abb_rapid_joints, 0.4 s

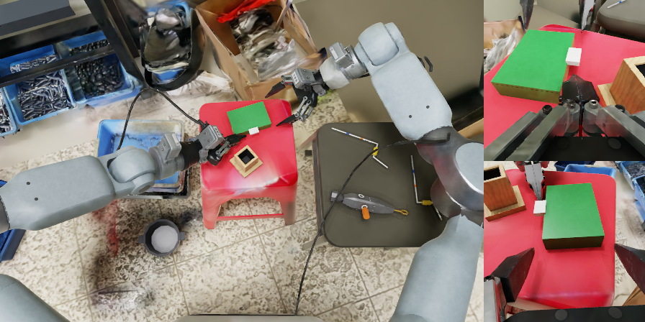R joints 17 61 -59 44 52 10 -87, 567 -67 438, -25 78 -58, 95 30 0, 86. L joints 139 38 -74 -110 -82 -11 5, 496 8 433, 43 -80 -42, -88 -47 0, 0. Camera 154 3 1285, 31 1 -95, 0 -100 -1
T_ROB_R: MoveAbsJ [17.4,60.7,-59.4,43.7,51.5,9.8,-87.4], vmax, fine, tool0;
T_ROB_R: g_MoveTo 85.6;
T_ROB_L: MoveAbsJ [139.0,37.5,-74.1,-109.6,-82.1,-10.6,5.1], vmax, fine, tool0;
T_ROB_L: g_MoveTo 0.0;

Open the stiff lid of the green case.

T_ROB_R: MoveAbsJ [17.2,60.8,-59.8,44.9,51.4,9.4,-85.8], vmax, fine, tool0;
T_ROB_R: g_MoveTo 85.2;
T_ROB_L: MoveAbsJ [139.9,39.4,-74.8,-108.7,-82.8,-10.9,4.2], vmax, fine, tool0;
